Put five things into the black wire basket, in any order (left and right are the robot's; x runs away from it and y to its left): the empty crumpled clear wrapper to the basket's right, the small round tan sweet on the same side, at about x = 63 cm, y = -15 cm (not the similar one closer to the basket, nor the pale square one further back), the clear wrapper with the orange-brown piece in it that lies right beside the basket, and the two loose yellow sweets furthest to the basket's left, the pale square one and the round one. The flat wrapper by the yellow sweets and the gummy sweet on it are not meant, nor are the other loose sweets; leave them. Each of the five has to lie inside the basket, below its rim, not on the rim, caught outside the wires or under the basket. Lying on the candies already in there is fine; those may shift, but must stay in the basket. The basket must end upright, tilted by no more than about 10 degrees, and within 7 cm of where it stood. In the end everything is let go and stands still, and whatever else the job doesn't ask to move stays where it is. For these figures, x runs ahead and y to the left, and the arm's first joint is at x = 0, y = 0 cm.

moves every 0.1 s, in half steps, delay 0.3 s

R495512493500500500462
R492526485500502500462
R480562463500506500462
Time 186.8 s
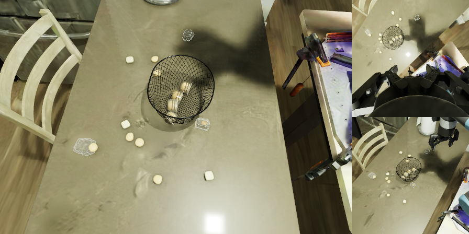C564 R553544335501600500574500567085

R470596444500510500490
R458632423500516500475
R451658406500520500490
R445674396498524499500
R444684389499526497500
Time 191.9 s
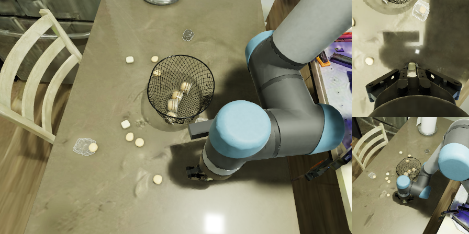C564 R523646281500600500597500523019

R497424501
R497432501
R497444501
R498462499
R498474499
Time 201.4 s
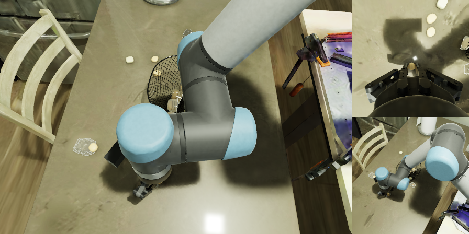C564 R490644279500600500553500585021

R498458499
R498472499
R498480499
R498486499
R498490499
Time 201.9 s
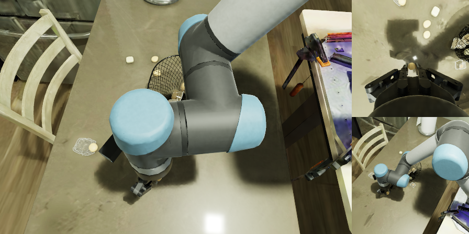C564 R490636279500600500553500585021

R498494499
hold
hold
hold
hold
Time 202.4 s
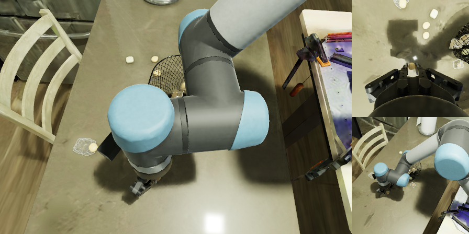C564 R490634278500600500553500585021

R500486504
R501470507499498497490
R508436542498494495490
R516408575498492495490
R527392621496488491490
R535388657495484488490
R543396685494482486490
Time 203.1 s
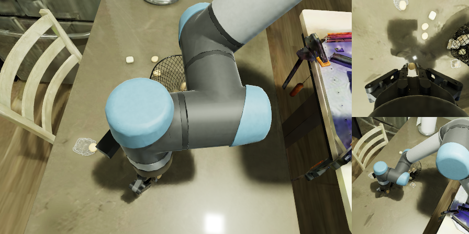C564 R490631279500600500552500585021

R548406703494480486490
R555438711492478485490
R562466715492478485490
R568530693492478485490
R574582669492478485490
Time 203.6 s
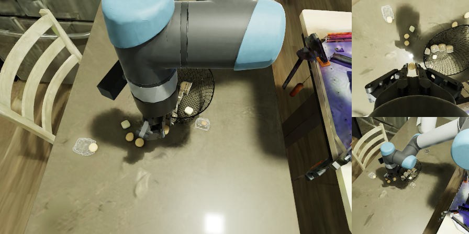C564 R495614303506600498545499589021

R571634625494480486490
R567672590494482486490
R556668553495486488490
R546652530496488491490
R533612514496492494490
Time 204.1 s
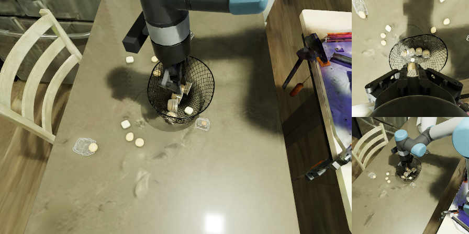C564 R503617329513599496535499594021

R523578507497496496490
R514548503499498497514
R511528501499498497512
R506518501499500497512
R506512501499500497512
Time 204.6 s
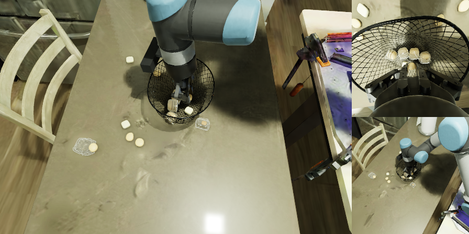C564 R510639335518598494529500596021

R504508500499500497508
R504508502
R504506502
R502504501
hold
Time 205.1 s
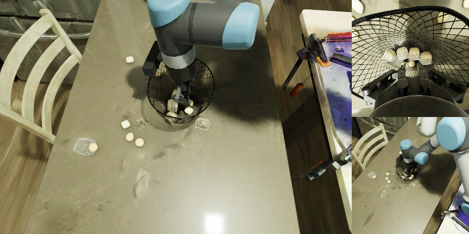C564 R511641335519598494529500596033

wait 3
R495484502
R492470503
R483430507502500505500
R475392514502500505500
R461354528503500508513
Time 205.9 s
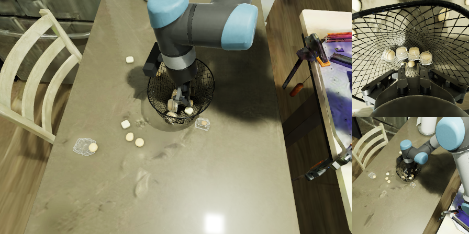C564 R511641335520598494529500596033

R451328540504500511513
R435322568504500513513
R426326590504500515513
R416362623505500516500
R408398651505500516500
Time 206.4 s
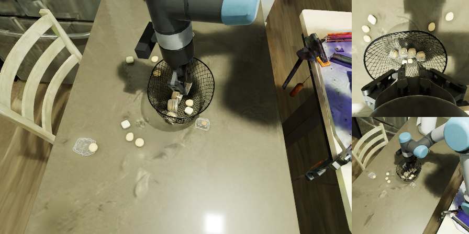C564 R507626338517598495529500596039

R408458666505500516500
R408508673505500516500
R420572655504500515500
R432620636504500513500
R449656602504500513500
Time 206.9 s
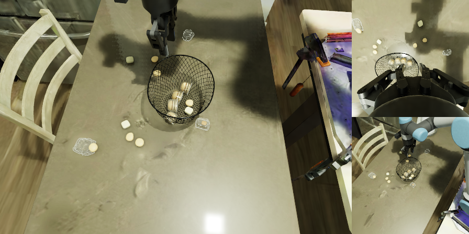C564 R494608356510599497529500596046

R462678575503500513500
R477664546504500511500
R485644526503500508500
R493604514
R497572505
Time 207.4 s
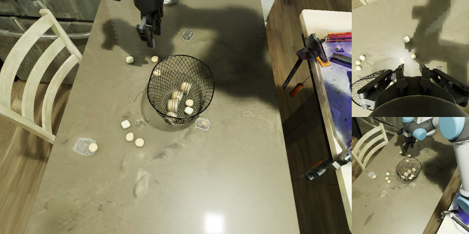C564 R485625375503600499529500596046

R500544500
R501526498
R502514496
R502508496
R502504496
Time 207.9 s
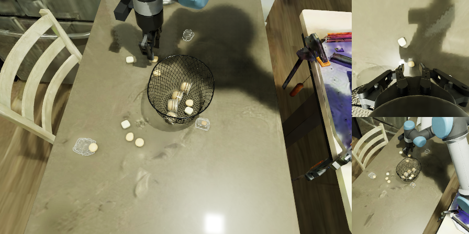C564 R483640378500600500529500596046

hold
hold
hold
hold
hold
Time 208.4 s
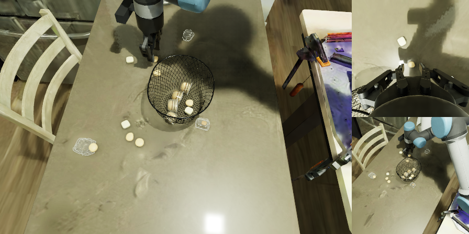C564 R483642378500600500529500596046

R500504500
R500512500
R500518500
R500524500
R500524500
R500520500
R500514500
R500510500
R500506500500500500493
R499504502500500500493
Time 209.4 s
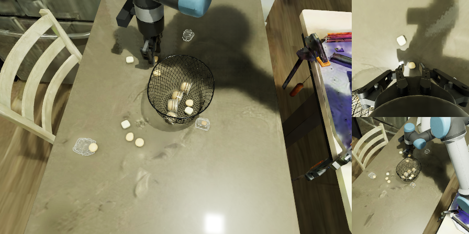C564 R483645378500600500529500596046

R499502502500500500460
R499502502500500500460
R499500502500500500460
R497498501500500500461
R497492501500500500475
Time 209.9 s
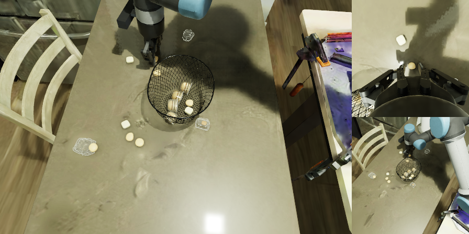C564 R484646378500600500529500596039

R499486502500500500478
R500466500500500500478
R500446500500500500478
R499430502
R499422502
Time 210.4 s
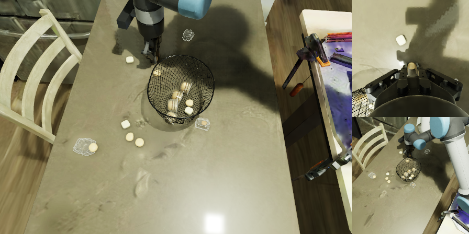C564 R484646378500600500529500596022

R500430500
R500442500
R500458500
R500472500
R500482500
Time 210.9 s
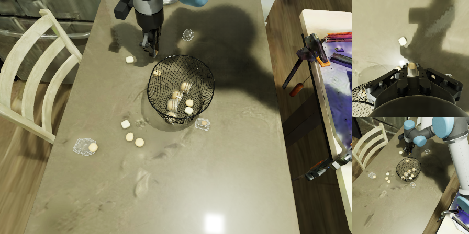C564 R483639378501600500529500596022

R500486500
R500490500
R500494500
hold
hold
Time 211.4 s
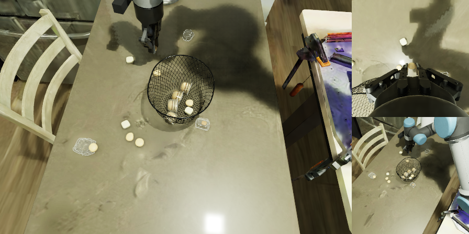C564 R483634378500600500529500596022

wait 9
R501488498
R501470498
R510428485
R516386472
R539364437
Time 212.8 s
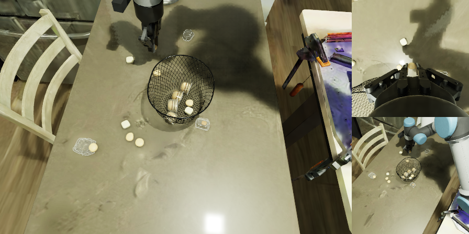C564 R483633378500600500529500596022

R559354404
R582374369
R597398343
R608444326
R614482318
